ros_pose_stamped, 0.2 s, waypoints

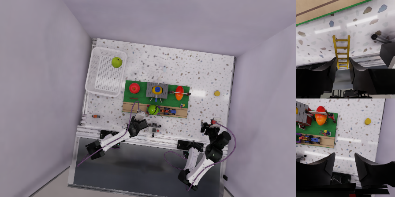R 207 -337 236, 74 12 -66, 15 -99 -1, 56. L 101 139 57, 14 -1 -99, -23 -97 -3, 35. Camera 274 52 1429, 4 1 -100, 13 -99 -1
right_pose: {position: {x: 0.2070, y: -0.3367, z: 0.2359}, orientation: {x: -0.909, y: -0.067, z: -0.410, w: 0.037}}
right_gripper: {position: 0.0559}
left_pose: {position: {x: 0.1006, y: 0.1393, z: 0.0565}, orientation: {x: -0.990, y: 0.118, z: -0.072, w: 0.006}}
left_gripper: {position: 0.0350}

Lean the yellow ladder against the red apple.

right_pose: {position: {x: 0.2071, y: -0.3369, z: 0.2361}, orientation: {x: -0.908, y: -0.067, z: -0.411, w: 0.036}}
right_gripper: {position: 0.0557}
left_pose: {position: {x: 0.1043, y: 0.1339, z: 0.0647}, orientation: {x: -0.990, y: 0.118, z: -0.078, w: -0.001}}
left_gripper: {position: 0.0248}
